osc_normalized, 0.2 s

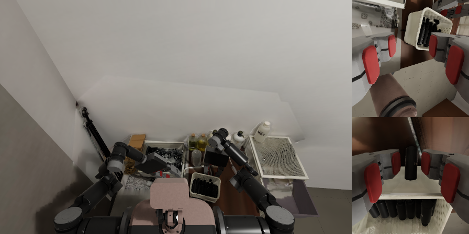R 398 -254 43, -17 6 -98, -30 -95 -1, 41. L 320 8 217, 1 -56 -83, -2 -83 56, 65. Camera -126 -27 1223, 69 2 -73, 0 -100 -2

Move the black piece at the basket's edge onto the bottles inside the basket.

[0.000, -0.005, -0.016, 0.000, 0.000, 0.000, 0.19, 0.000, 0.000, 0.000, 0.000, 0.000, 0.000, -0.21]
